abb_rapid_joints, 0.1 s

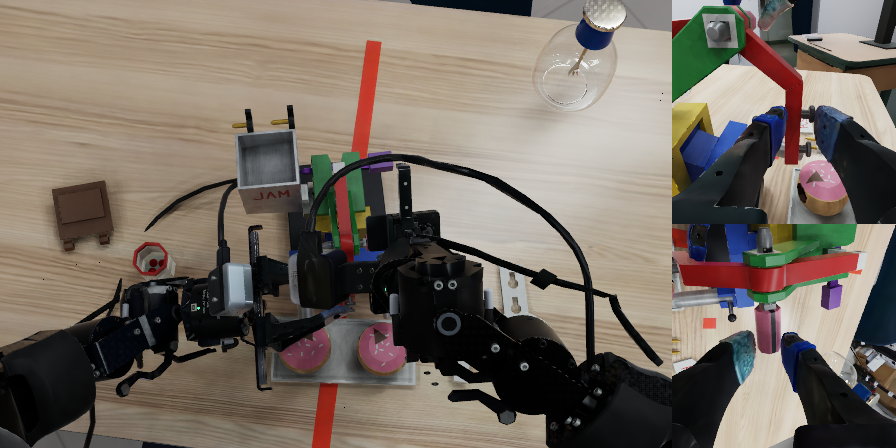R joints 35 34 -56 119 21 39 -82, 282 -47 199, 48 18 -86, 85 16 51, 15. L joints -24 -28 70 50 -8 -30 -66, 239 -8 143, 20 -97 12, -98 -20 0, 19. Camera 60 -25 895, 32 4 -95, 12 -99 0
T_ROB_R: MoveAbsJ [34.7,33.6,-56.1,119.2,21.1,38.6,-81.9], vmax, fine, tool0;
T_ROB_R: g_MoveTo 15.4;
T_ROB_L: MoveAbsJ [-24.5,-27.5,70.1,49.5,-8.3,-30.2,-65.9], vmax, fine, tool0;
T_ROB_L: g_MoveTo 18.9;

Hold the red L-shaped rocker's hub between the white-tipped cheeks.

T_ROB_R: MoveAbsJ [38.9,31.3,-56.9,116.6,28.7,39.2,-87.5], vmax, fine, tool0;
T_ROB_R: g_MoveTo 0.5;
T_ROB_L: MoveAbsJ [-24.5,-27.5,70.1,49.5,-8.4,-30.2,-65.9], vmax, fine, tool0;
T_ROB_L: g_MoveTo 3.0;
